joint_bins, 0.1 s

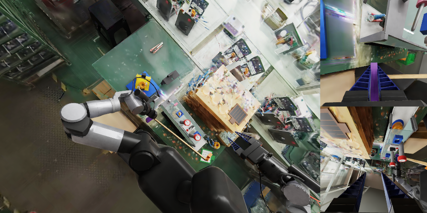R joints 68 -126 -95 -112 -146 52 31, 363 -88 444, 17 69 -70, -98 7 -17, 48. L joints 65 78 35 -142 100 41 74, 167 261 171, 26 -49 -83, 8 -84 53, 18. Camera 75 312 1058, 18 -4 -98, 71 -68 16

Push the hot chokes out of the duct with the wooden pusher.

128 128 128 128 128 128 128 115 129 119 145 129 149 145 129 0
